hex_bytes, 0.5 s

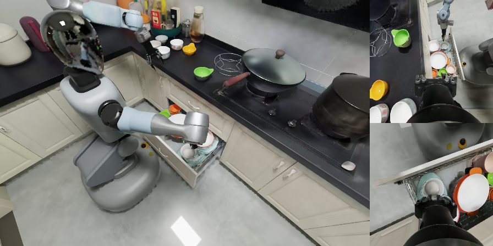R 61 1068 590, -7 98 18, -39 -19 90, 20. L -165 639 962, 36 93 -8, -77 25 -59, 66. Camera 1334, 1 79 61, 100 -1 0

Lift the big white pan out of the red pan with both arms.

7E190A7EA8337407A4CDE87E9B8A3D7B983D83C5C5
